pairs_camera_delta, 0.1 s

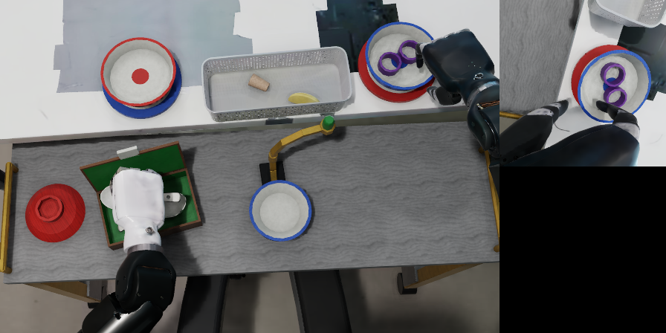R 281 -144 996, -8 11 99, -36 -93 8, 34, tips -3 89 169, -4 146 178, -13 98 123, -34 102 116, -48 104 110. L -193 55 1058, -47 11 88, 16 -96 21, 20, tips 3 126 131, 1 173 138, 10 127 91, 27 127 89, 49 130 87. Camera 1004, 0 -28 -96

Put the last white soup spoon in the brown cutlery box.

R: position x=+0 y=+0 z=+0 grip=-2 thumb thumb_x=+0 thumb_y=-1 thumb_z=+0 index index_x=+0 index_y=+0 index_z=+0 | L: position x=-5 y=+7 z=+24 rotation rx=-1.6 ry=-0.8 rz=-2.4 grip=-7 thumb thumb_x=+0 thumb_y=+0 thumb_z=+0 index index_x=+0 index_y=+0 index_z=+0
